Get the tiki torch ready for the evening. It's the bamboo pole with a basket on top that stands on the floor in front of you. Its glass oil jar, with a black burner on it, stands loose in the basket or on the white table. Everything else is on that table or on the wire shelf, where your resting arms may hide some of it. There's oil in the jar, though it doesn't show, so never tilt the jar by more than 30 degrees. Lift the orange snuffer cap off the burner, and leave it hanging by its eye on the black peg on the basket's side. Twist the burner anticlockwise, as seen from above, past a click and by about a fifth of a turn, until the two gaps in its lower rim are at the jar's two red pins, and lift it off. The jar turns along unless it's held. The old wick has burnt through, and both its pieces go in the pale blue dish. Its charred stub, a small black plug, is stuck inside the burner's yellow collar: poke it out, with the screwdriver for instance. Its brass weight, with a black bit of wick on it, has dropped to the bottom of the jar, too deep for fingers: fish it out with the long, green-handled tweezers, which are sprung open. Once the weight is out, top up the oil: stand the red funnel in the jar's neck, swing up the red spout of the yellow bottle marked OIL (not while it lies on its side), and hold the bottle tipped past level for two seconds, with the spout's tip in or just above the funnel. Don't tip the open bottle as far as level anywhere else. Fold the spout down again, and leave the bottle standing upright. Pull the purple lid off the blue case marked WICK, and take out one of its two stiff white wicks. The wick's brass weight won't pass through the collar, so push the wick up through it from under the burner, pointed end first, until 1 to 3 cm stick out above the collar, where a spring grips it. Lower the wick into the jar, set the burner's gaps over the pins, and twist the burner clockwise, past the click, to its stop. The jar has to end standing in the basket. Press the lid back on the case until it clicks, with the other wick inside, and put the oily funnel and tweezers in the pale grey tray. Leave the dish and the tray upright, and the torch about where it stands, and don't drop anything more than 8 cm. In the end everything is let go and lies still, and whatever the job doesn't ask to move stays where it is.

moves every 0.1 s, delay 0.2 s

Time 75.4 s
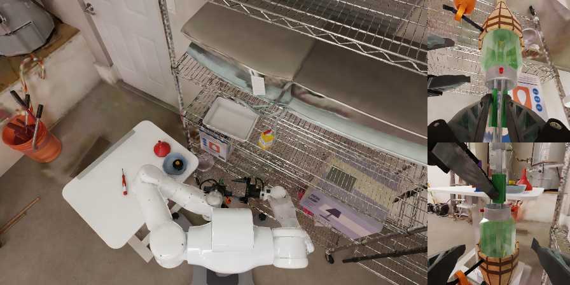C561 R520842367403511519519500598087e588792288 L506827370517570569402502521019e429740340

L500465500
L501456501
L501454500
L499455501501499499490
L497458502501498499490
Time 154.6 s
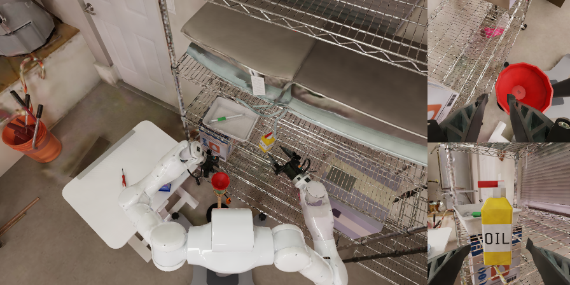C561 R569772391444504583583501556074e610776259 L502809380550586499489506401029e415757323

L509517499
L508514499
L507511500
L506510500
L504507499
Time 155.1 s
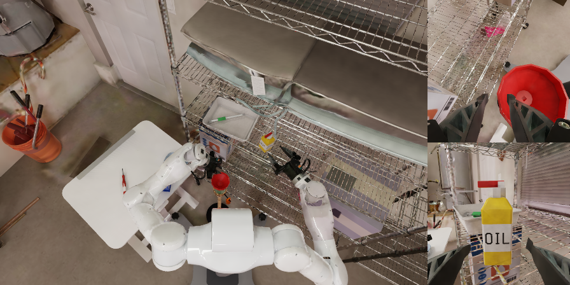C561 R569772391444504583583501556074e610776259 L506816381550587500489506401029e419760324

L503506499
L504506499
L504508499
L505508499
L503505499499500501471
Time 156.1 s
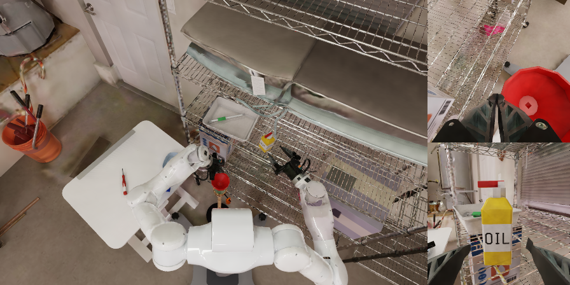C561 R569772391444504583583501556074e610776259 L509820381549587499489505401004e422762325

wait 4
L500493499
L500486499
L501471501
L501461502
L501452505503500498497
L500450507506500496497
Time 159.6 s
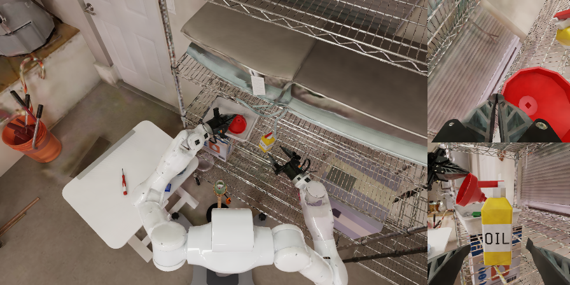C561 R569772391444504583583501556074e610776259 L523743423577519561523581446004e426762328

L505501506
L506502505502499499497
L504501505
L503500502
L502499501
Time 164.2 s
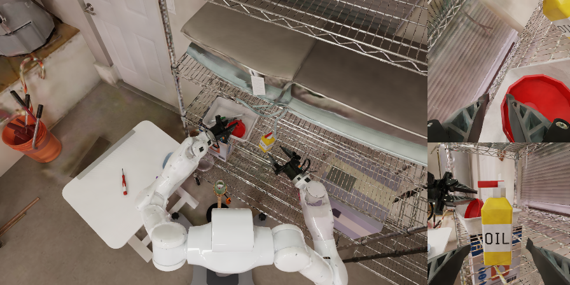C561 R569772391444504583583501556074e610776259 L525759426576516564526582449026e428769324

L479490482
R496500495500498499500 L480498480498497499540
R492501490500496499500 L477506477496496497540
R491501489500495499500 L477508476496496497539
R485502487500493498480 L478513478496495497520
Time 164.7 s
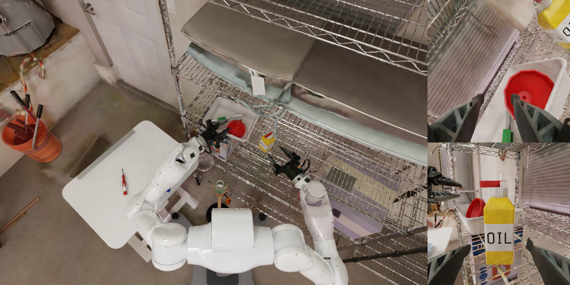C561 R569772390443504582582501557074e610776259 L515755418574516566529580448039e419768317

R479502484500491498480 L479516479495494497508
R476502482500490498488 L478520478494493497500
R484502488500493499500 L486511485497496498500e493505477
R480503491499493499500 L487513485496496498500e495505477
R471504490499491498500 L482516482495494497500
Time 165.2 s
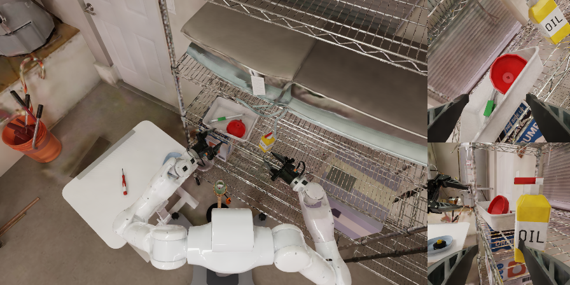C561 R560773383432506574574499568055e611774258 L503764406567519571539573444077e410770300

R465503489500489497500 L479521478494493497500
R477502493500492498500 L486513486497496498500
R477503496499493499500 L487513485496496498500
R469505497499492498500 L482517482495494497500
R464506497499491498500 L480522478493493497500
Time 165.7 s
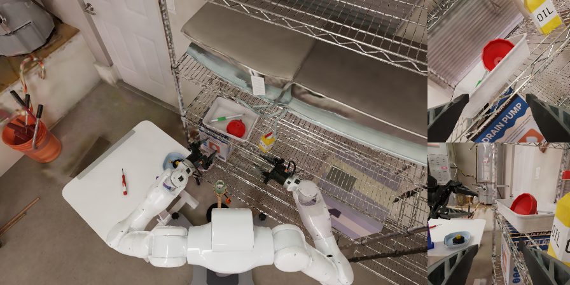C561 R547774379423508563563498578055e613773262 L495772398562522575548566442077e406770288

R477503498500494499500 L487514485495495498500
R478505498500495498500 L487513485495495498500
R471507498499494498500 L483517482494494497500
R464507497499493498500 L480522478493494498500
R477504499500496499500 L487513486495496499500
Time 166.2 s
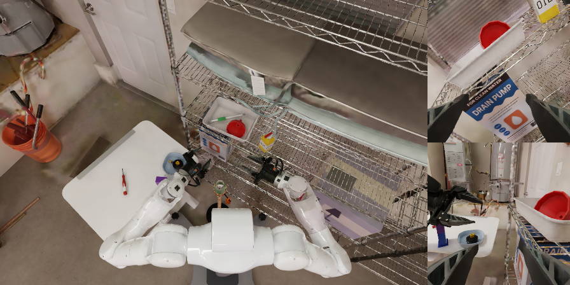C561 R532776377416511553553497585055e614774270 L486781390555528579557556441077e403767276

R477506499500496499500 L488514486495495498500e500496481
R471509498499495499500 L484518482493494497500e501495475
R465509496499494499500 L482523478491493496500
R478506498499496499500 L487513487495495498500
R477507498499496499500 L488515486494496497500
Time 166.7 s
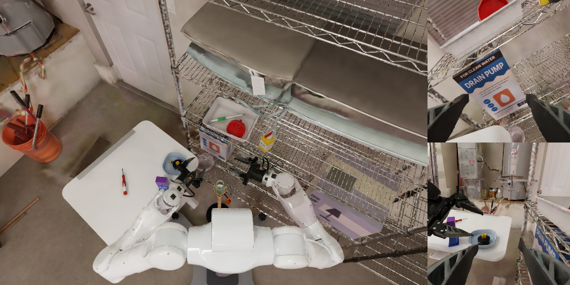C561 R517779376411514544544496590055e610779278 L478791381548536580566546440077e401763264

R471510497499496499500 L485519482493494496500
R465511494499495499500 L483523478491493496500
R478508497500496499500 L490514486494495497500
R478508497500496500500 L489513486495495497500
R471510496499496499500e481511510 L486518480494493496500
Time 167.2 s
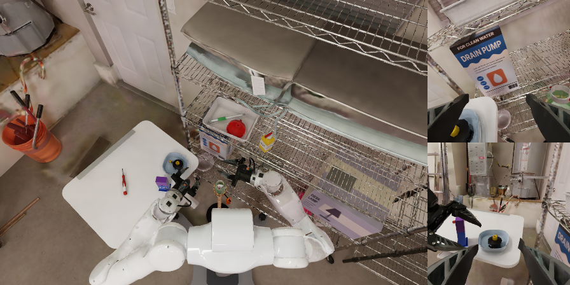C561 R503783374408516537537496593055e604783285 L471801372543544579574534442077e403760253

R465511493499495499500 L484522476493492495500
R478507496499497500500 L490513485496495496500
R478508496499497500500 L488512485497494497500
R471510495499496499500 L484514481496491496500
R465512492499495499500 L482518477495490495500
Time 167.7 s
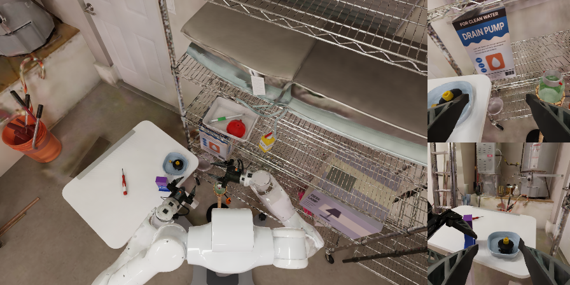C561 R491787372406517531531497595055e597787290 L465809364538549579581524446077e405757244

R479508496499497499500 L489510486498494497500
R478508496499497499500 L485508488499493497500e513496482
R472510495499496499500 L479508487500490496500
R465512492498495499500 L476512483499488495500
R478509496499497499500 L484507489499492497500
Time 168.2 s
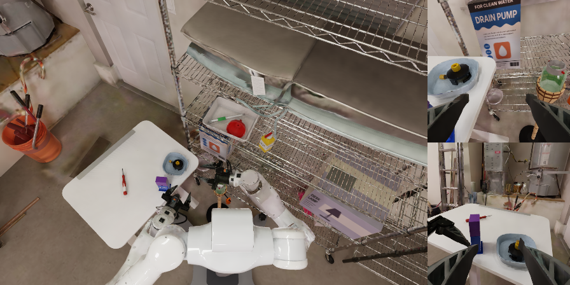C561 R476791369405519524524498597055e589790296 L457815355530550581590514459077e412753233

R478509495499497499500 L481505494501493497500
R472511494499496499500 L473503496503491496500
R465511492499495499500 L468507494503489496500
R478508496499497499500 L479504496502493498500
R481507496499498500500 L481503499502495498500
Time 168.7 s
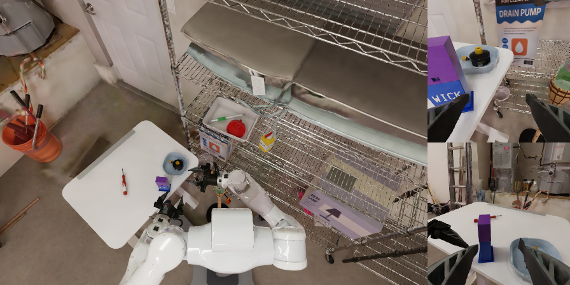C561 R461796366404520517517499599055e580792301 L446819350520547586596507474077e418751226

R480508496500497500500 L480500502504494497500
R479507495500497499500 L479501501504494498500e512507495
R484506497499498499500 L484500502504495498500e511507496
R487505497 L486500502503496499500
R492504499 L491500502
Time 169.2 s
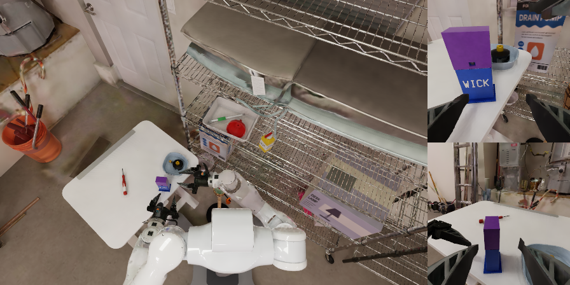C561 R451799364403521512512500599055e572792305 L436820349512541590599504485077e423752223

R493503499500499500500 L492499503502498499500
R493503499 L493498503502498499500
R493503498500498499500 L492499502502498499500
R493503499 L493499503502498499500
R493503499 L492499503502498499500
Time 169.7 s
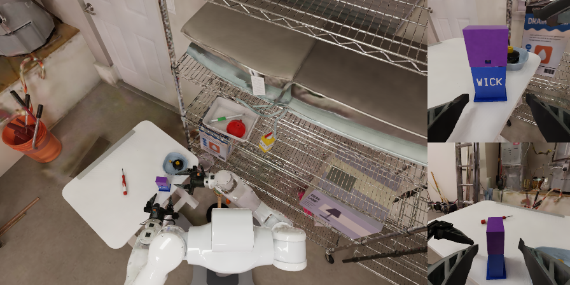C561 R447800363403521510511501599055e569792306 L432821350509539592599502489077e424754222

R494504498 L494498502
R497502500 L496499501
L499499502
L499499502
L500498502
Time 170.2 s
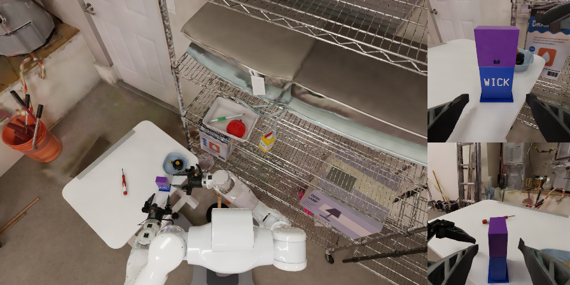C561 R444801362403522509509501600055e567792307 L429821350508537592600501491077e425754223

L500498501
L500498501
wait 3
R496500500 L500500506
R491501500499499500500 L499501512
R484503501 L500505520501500501500
R480504502499499501500 L501508525
R487503501 L501506517
R488504501 L501506514
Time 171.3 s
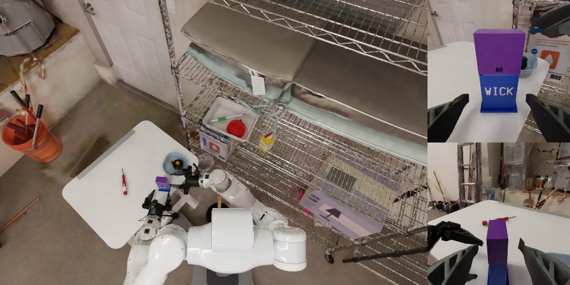C561 R439802363403522508508501600055e563791308 L429821357507536593600502492077e423759226

R485505501 L501508514
R484504500 L501507516
R492503501 L501505508
R493502501 L501504504
R492503501 L501504504
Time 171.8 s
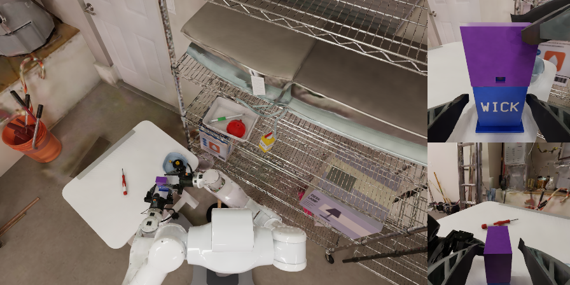C561 R432803364403521507508502600055e556791310 L429823364507535593600502491077e422766232

R492503500 L501503504
R493503500 L501503503
R494502500 L500504503
R494502500 L500503502499500500460
R493502501 L500502500499500500460
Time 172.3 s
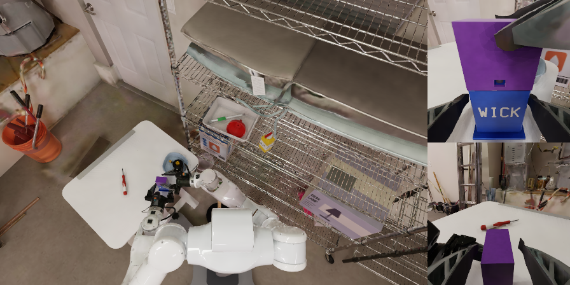C561 R428804364403521507508502600055e553790311 L430824367507535593600502491077e422767234

R495501501 L501501499500500500460
R498501500500500500460 L501501499500500500460
R500501500500500500460 L501501499500500500460
R500501500500500500460 L500501500500500500460
R500501500500500500471 L500500500
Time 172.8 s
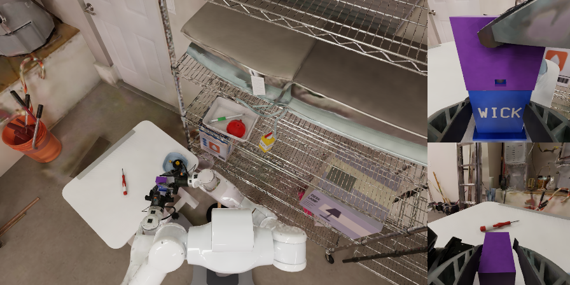C561 R426805364403521507508502600037e551789311 L429825367507536593600502492054e421768235

R500501500500500500471
R500501500500500500471
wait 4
R500499499
R500497499
R500490500
R500484500
R500474500
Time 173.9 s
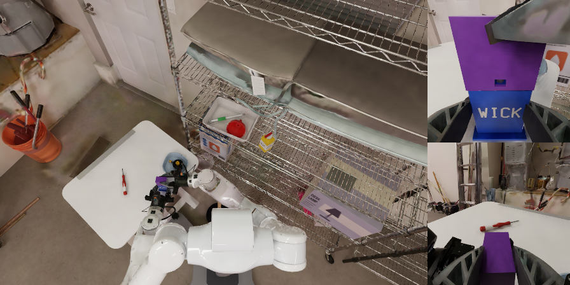C561 R426805364403521507508502600031e551789311 L429825367507536593600502492054e421768235

R500467500
R503467499
R506471499
R506477499
R508483499 L500500500500500500520
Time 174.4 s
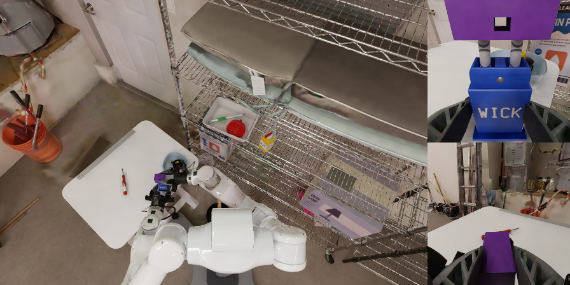C561 R427793364403522507508502600031e552789313 L430825367507536593600502492054e421768235

R510488498 L500500500500500500520
R510490499 L500500500500500500517
R508491498
R505493499
R505496498
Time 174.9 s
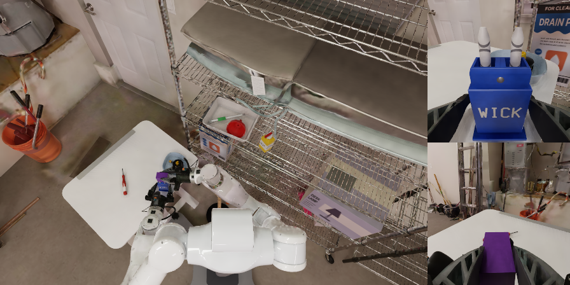C561 R431788363403522507508502600031e555789313 L430825367507536593600502492072e421768235

R507498498
R508499499
R507498499
R504498499
R502497499
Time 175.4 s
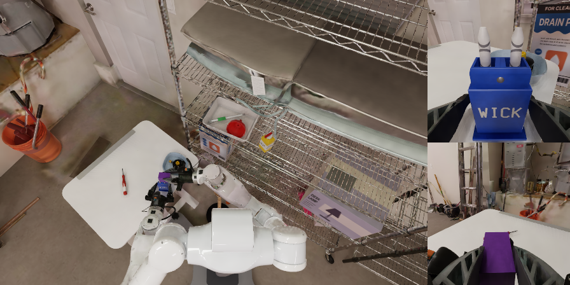C561 R434787363403521507508502600031e558789312 L430825367507536593600502492072e421768235

R501497500
R501497500
R501498500
R501498500
R500498500
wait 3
L500498493
L499496487
L498491477
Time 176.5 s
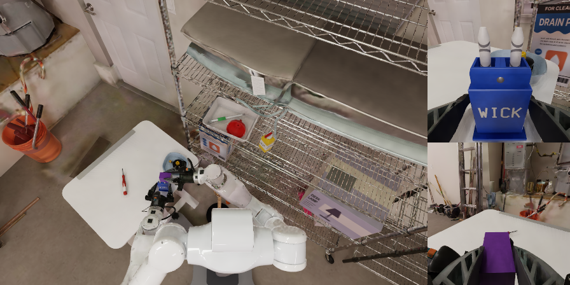C561 R435787363403521507508502600031e558790312 L430825366507536593600502491072e422767234

L498486470500501500500
L496481472502504500500
L494478477504507499500
L491475488506510499500
L489474497508512499500
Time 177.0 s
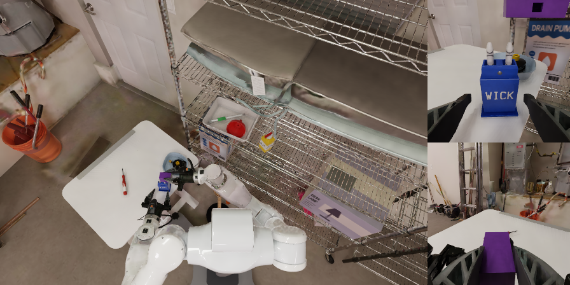C561 R435787363403521507508502600031e558790312 L428819356510534593599502489072e422758226

L488475503508511499460
L488479503507510499460
L492484502505508499464
L493490502503505500483
L497495502502503500493e501504501
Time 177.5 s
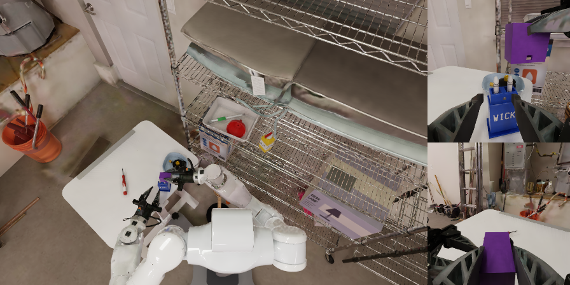C561 R435787363403521507508502600031e558790312 L424805354530520593595501469035e417751226

L499498501e503505500
hold
hold
hold
L501501504
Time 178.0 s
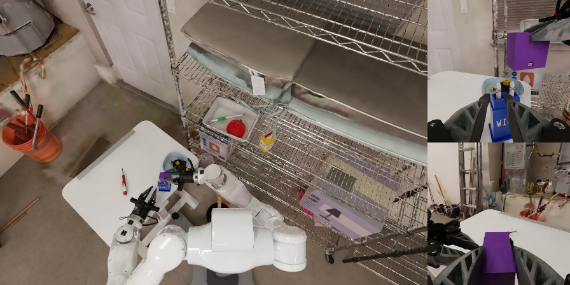C561 R435787363403521507508502600031e558790312 L423803354534518592594502465023e416752228

L503502509
L505504515
L507504517
L506503514
L505503512
L504503511
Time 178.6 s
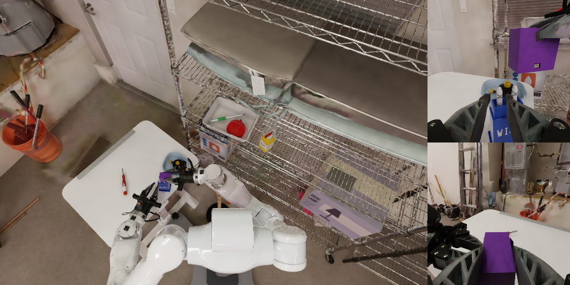C561 R435787363403521507508502600031e558790312 L425805360534518592594502465023e414755231

L504502509
L503502507
L502503507
L503502507
L503502507
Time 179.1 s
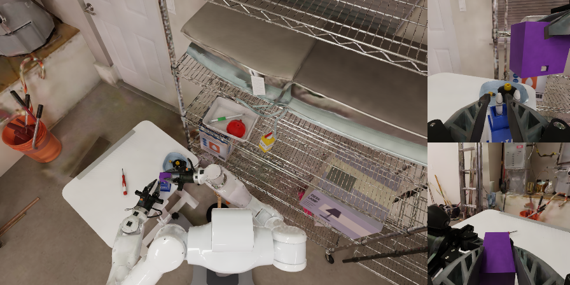C561 R435787363403521507508502600031e558790312 L427806365534518592594502465023e413757234

L503501505
L501501503500500501476
L500501501500500501476
L501501501500500500489
L501501500500500500492
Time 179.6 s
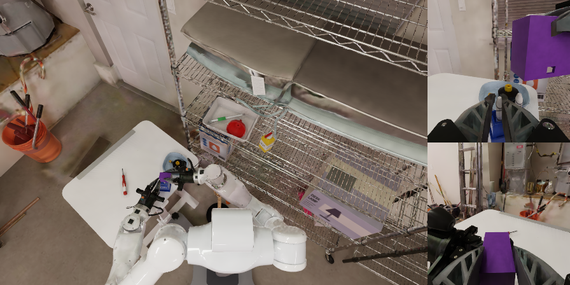C561 R435787363403521507508502600031e558790312 L427806367534518592594502465012e413759236

L500500500500500500492
L500500500500500500492
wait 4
L500494500
L500488500
L500476500
L500468500
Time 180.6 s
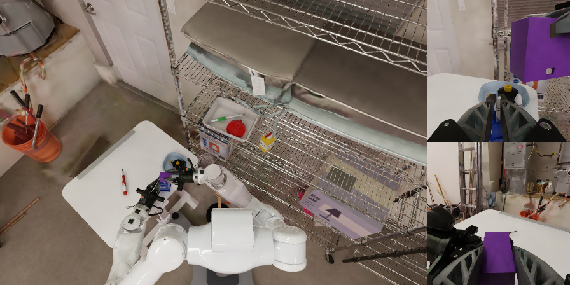C561 R435787363403521507508502600031e558790312 L428805367534518592594502465008e412758235

L500462501
L501461500
L501471500
L500472504
L499468508499499500492
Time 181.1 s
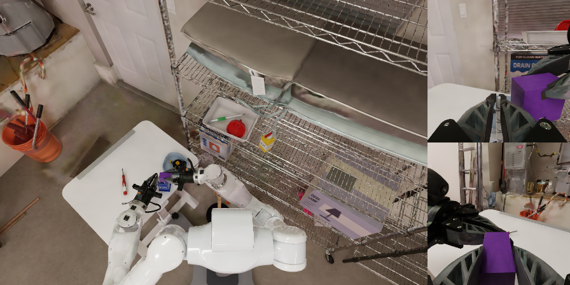C561 R435787363403521507508502600031e558790312 L427791367533518592594502466008e412753232

L500476506
R505495499500501498490 L501484512
R510490498499503496490 L499487520500500501492
R516479500499506492490 L500487523501501502492
R519473500499507489490 L501494519500501502492
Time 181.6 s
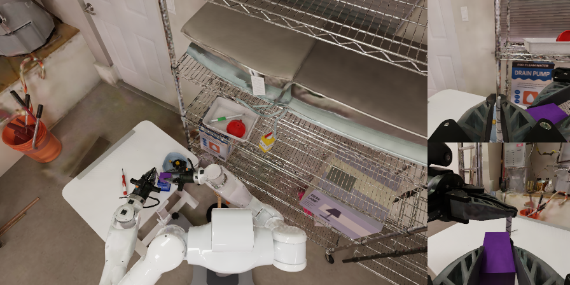C561 R436786362403523508509502600031e559789312 L427779372533520592594502466008e410751233

R513475499501505492490 L501499510
R507486499500503495490 L501499504e500505503
R493508501500499500490 Le502505500
R483519503502496505490
R488524502500497502490
